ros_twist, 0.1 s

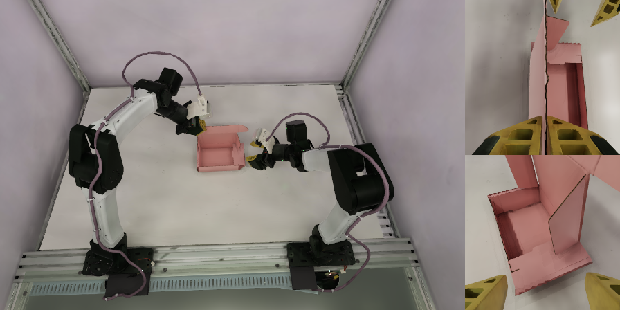R 335 -114 93, 35 82 -46, 93 -37 5, 55. L 381 48 168, 1 -65 -76, -100 -1 0, 1. Camera -179 -23 900, 53 -3 -85, -4 -100 1

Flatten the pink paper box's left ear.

right_twist: {linear: {x: -0.006, y: 0.013, z: -0.025}, angular: {x: 0.05, y: -0.09, z: -0.16}}
right_gripper: {position: 0.056}
left_twist: {linear: {x: 0.000, y: 0.000, z: 0.000}, angular: {x: 0.00, y: 0.00, z: 0.00}}
left_gripper: {position: 0.000}
